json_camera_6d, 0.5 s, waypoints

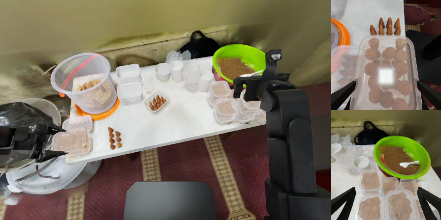R 284 -99 487, 6 -48 87, 99 -7 -10, 99. L -380 123 556, 68 20 70, 26 83 -49, 79. Base. Camera 623, 0 -50 -87
{"right": {"position": [0.284, -0.099, 0.487], "rotation": [-0.109, -0.874, -0.474, 0.992, -0.067, -0.105], "gripper": 0.099}, "left": {"position": [-0.380, 0.123, 0.556], "rotation": [0.682, -0.514, -0.519, 0.259, 0.835, -0.486], "gripper": 0.079}, "base": [0.000, 0.000, 0.000]}

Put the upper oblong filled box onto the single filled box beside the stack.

{"right": {"position": [0.284, -0.099, 0.487], "rotation": [-0.109, -0.873, -0.475, 0.992, -0.067, -0.105], "gripper": 0.099}, "left": {"position": [-0.379, 0.124, 0.556], "rotation": [0.682, -0.514, -0.520, 0.257, 0.834, -0.488], "gripper": 0.100}, "base": [0.000, 0.000, 0.000]}
